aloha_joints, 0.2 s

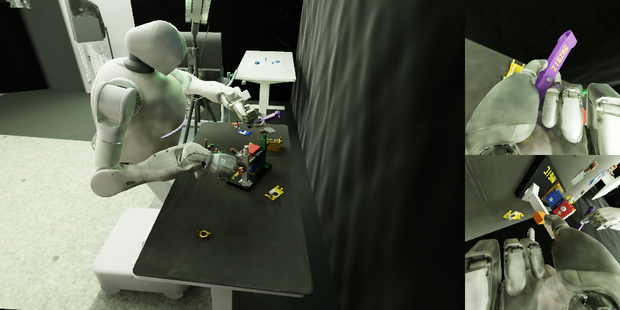R joints -2 -22 81 121 -133 19 -29, 418 -138 135, 36 52 -77, -84 55 -2, 36, tips -54 -73 197, -51 -116 196, -28 -80 96, -7 -84 89, 10 -90 78. L joints 30 -54 57 99 113 -35 3, 537 216 212, 99 -11 -6, -12 -97 -23, 24, tips -43 77 194, -42 110 194, -25 77 97, -6 79 93, 13 85 83. Camera 473 -1095 816, -6 84 -53, 100 7 0
[0.529, -0.935, 0.990, 1.722, 1.980, -0.618, 0.045, 0.25, -0.043, 0.077, 0.194, -0.042, 0.110, 0.194, -0.025, 0.077, 0.097, -0.006, 0.079, 0.093, 0.013, 0.085, 0.083, -0.037, -0.388, 1.408, 2.109, -2.316, 0.334, -0.498, 0.37, -0.054, -0.073, 0.197, -0.051, -0.116, 0.196, -0.028, -0.080, 0.096, -0.007, -0.084, 0.089, 0.010, -0.090, 0.078]

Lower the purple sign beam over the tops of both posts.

[0.710, -0.963, 0.836, 1.736, 1.812, -0.607, -0.063, 0.00, -0.043, 0.077, 0.194, -0.042, 0.110, 0.194, -0.026, 0.077, 0.097, -0.006, 0.079, 0.093, 0.013, 0.085, 0.083, -0.037, -0.388, 1.408, 2.109, -2.316, 0.334, -0.498, 0.39, -0.054, -0.073, 0.197, -0.051, -0.116, 0.196, -0.028, -0.080, 0.096, -0.007, -0.084, 0.089, 0.010, -0.090, 0.078]
